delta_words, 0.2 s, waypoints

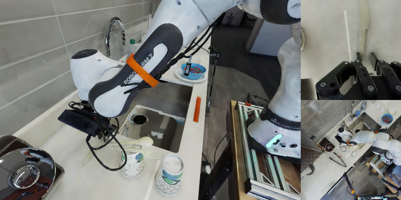R -166 487 377, 0 100 -1, -90 1 43, 26. Camera 500, 3 61 79, 100 -5 0

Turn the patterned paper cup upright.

R right 19 up 28 near 5 tipnear 7 ccw 2 open 40
